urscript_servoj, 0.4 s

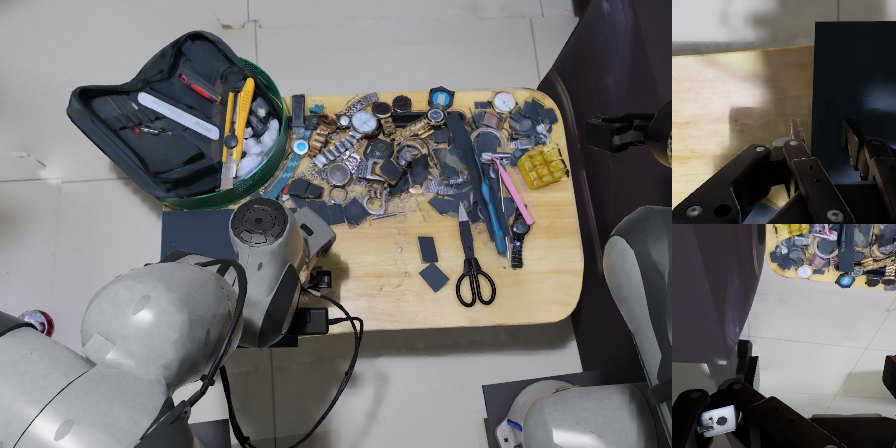R joints -3 -64 -6 -160 -3 126 -7, 354 -353 417, 50 -1 -86, -3 100 -3, 88. L joints -27 3 -14 -163 -19 162 -14, 256 80 33, -12 -4 -99, 11 99 -6, 33. Camera 71 33 1222, 24 -3 -97, -13 -99 0
servoj([-0.0553, -1.1090, -0.1043, -2.7876, -0.0508, 2.2044, -0.1226]) # right
rq_move(0) # right
servoj([-0.4636, 0.0602, -0.2490, -2.8454, -0.3386, 2.8275, -0.2485]) # left
rq_move(158) # left

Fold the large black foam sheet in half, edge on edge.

servoj([-0.4648, 0.0907, -0.2490, -2.8386, -0.3368, 2.8540, -0.2506]) # left
rq_move(159) # left
